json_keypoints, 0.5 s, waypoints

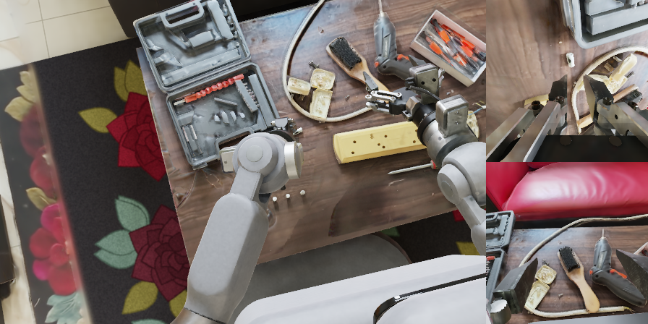R 419 -216 194, 80 11 -59, 14 -99 0, 88. L 352 -37 66, 27 -31 -91, 96 -3 29, 20. Camera 150 118 1274, 14 -3 -99, -22 -98 0
{"right": {"points": [322.9, -229.5, 265.0, 411.2, -162.3, 194.1, 426.6, -269.4, 194.4]}, "left": {"points": [320.2, 0.3, 175.5, 371.3, -37.9, 71.9, 333.4, -36.8, 60.4]}}

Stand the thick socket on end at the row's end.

{"left": {"points": [356.2, -7.7, 130.4, 383.3, -44.2, 17.7, 344.8, -51.5, 17.6]}}
